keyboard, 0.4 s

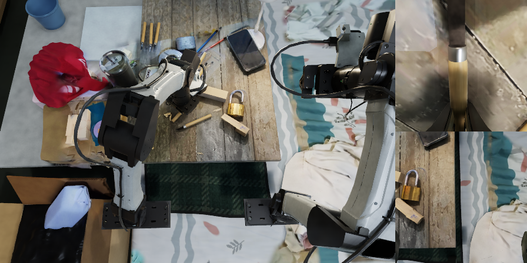R 287 511 295, 1 87 49, 100 -1 0, 98. L -58 811 364, 0 100 -1, 76 -1 -65, 11. Camera 824, -1 95 33, 100 1 0

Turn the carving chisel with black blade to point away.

L> d2 r40 w8 i5 q1 l2 x4
